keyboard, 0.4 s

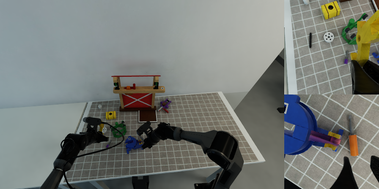R 38 821 359, -20 96 21, 76 1 65, 31. L -230 723 355, 11 85 51, 98 -1 -19, 12. Camera 889, 0 75 67, 100 0 0

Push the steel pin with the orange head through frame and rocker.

R> r1 L> x12
